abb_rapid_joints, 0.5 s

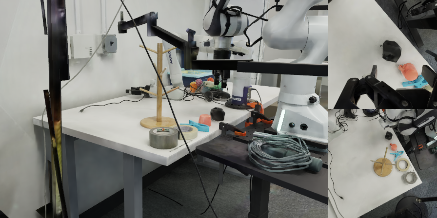R joints -52 -13 45 -159 20 148 -83, 373 -71 156, 0 1 -100, -85 53 1, 85. Camera -438 1035 391, 71 -66 -25, -68 -73 1
MoveAbsJ [-52.0,-12.8,44.9,-159.1,20.0,148.2,-83.1], vmax, fine, tool0;
g_MoveTo 85.0;

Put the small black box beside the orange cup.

Stop;
